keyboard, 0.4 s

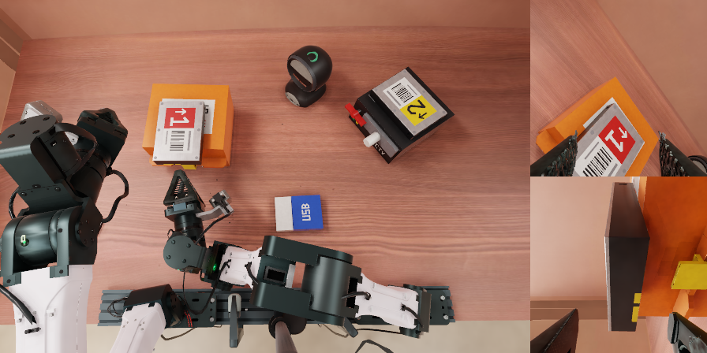R -192 659 209, -22 1 98, 2 100 -1, 54. L -282 482 249, -16 52 84, 62 -61 50, 52. Camera 787, -2 95 31, 100 2 0

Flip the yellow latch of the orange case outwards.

R> x1 L> x1
